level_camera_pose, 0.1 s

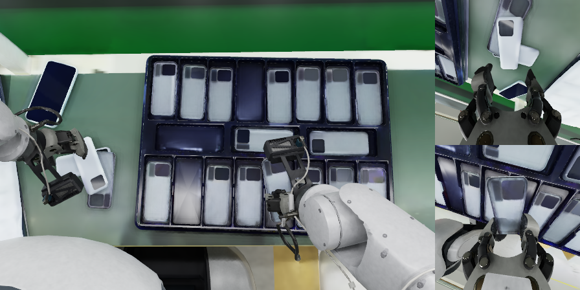R 108 803 53, -25 95 20, 96 21 21, 53. L -342 815 145, 19 98 3, -89 18 -43, 65. Camera 900, -3 98 19, 100 3 0
R527701263475595520596521521053 L415704286519598503411518457065

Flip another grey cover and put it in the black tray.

R527701263481597516597517515042 L415704286517599504410517459066
